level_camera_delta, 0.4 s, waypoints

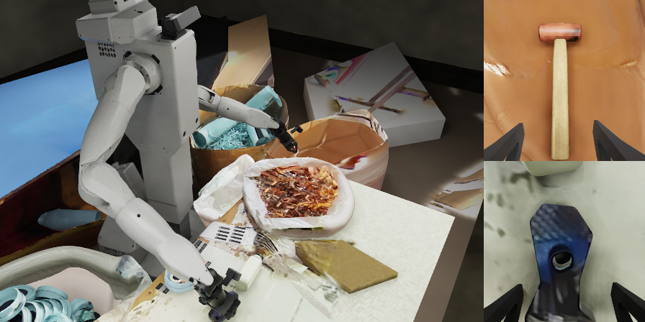R -58 1203 917, 20 93 29, 80 2 -60, 74. L 286 1348 2092, 52 83 19, 34 0 -94, 59. Camera 1222, 0 56 83, 100 0 0

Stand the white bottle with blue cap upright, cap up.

R511443524493497505508 L500500500500500500501
